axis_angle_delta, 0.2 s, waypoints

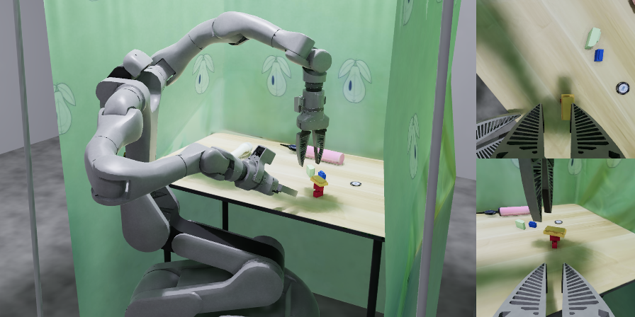R 482 -47 56, 59 63 -50, 73 -69 0, 28. L 541 58 124, -1 -1 -100, 88 48 -1, 51. Camera 498 -1701 768, -10 93 -34, 99 11 0

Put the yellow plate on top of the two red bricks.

right gripper: 3.0
left position: -0.3 0.5 0.7; rotation: 0.47 -0.41 0.78 0.7; gripper: 5.2
